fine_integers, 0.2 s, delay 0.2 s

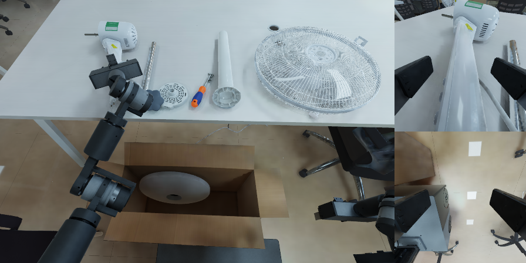R 288 -410 527, -2 0 -100, -2 -100 0, 86. L 763 420 814, 79 39 -48, 44 -90 0, 86. Camera 179 80 1331, 51 3 -86, 4 -100 -1
28845,-40968,52673,-31373,345,237,8600,76279,42019,81445,-24528,-5649,-14599,8600

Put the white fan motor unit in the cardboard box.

28840,-40962,52673,-31372,340,239,8600,76543,42217,81186,-24520,-5652,-14618,8600
